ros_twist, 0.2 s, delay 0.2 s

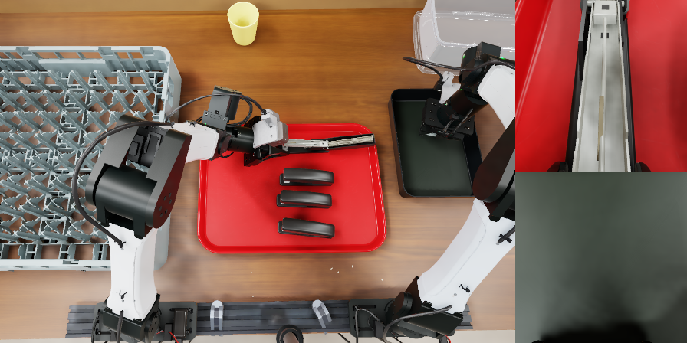R 401 -385 18, 1 0 -100, -28 -96 -1, 39. L 371 -34 16, 2 -87 -49, -100 -2 0, 29. Camera 64 30 785, 31 0 -95, -2 -100 0

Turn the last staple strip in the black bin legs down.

right_twist: {linear: {x: -0.003, y: -0.001, z: 0.003}, angular: {x: -0.16, y: -0.58, z: 0.00}}
right_gripper: {position: 0.034}
left_twist: {linear: {x: 0.000, y: 0.000, z: 0.000}, angular: {x: 0.00, y: 0.00, z: 0.00}}
left_gripper: {position: 0.000}
